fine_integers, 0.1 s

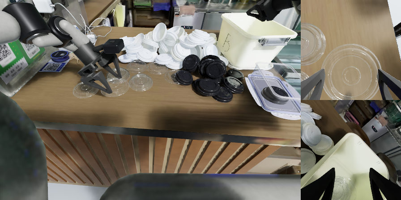R 702 -323 220, 87 23 -43, 46 -67 59, 48. L 432 179 73, -14 -54 -83, -97 23 2, 75. Base. Camera 64 62 373, 70 0 -72, 1 -100 1
70200,-32268,21971,21902,11466,15267,4790,43160,17940,7264,16387,-20489,4760,7451,0,0,0

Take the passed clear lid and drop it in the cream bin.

68638,-30610,22122,20514,12767,15873,4778,44363,16038,8560,16365,-20252,4813,7098,0,0,-2
